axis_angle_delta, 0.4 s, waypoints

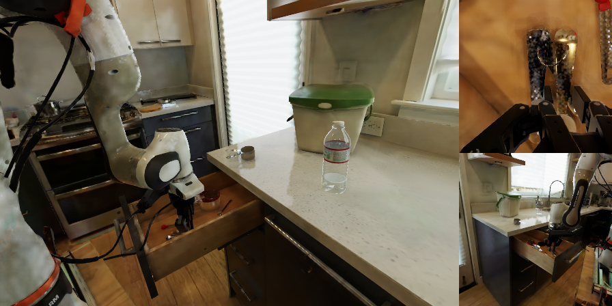R 370 32 -133, -1 0 -100, 78 63 0, 29. Camera 77 -487 380, 64 65 -40, 69 -72 -8

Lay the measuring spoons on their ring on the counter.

position: 0.0 0.3 0.0; rotation: -0.76 -0.60 0.26 0.2; gripper: 0.0
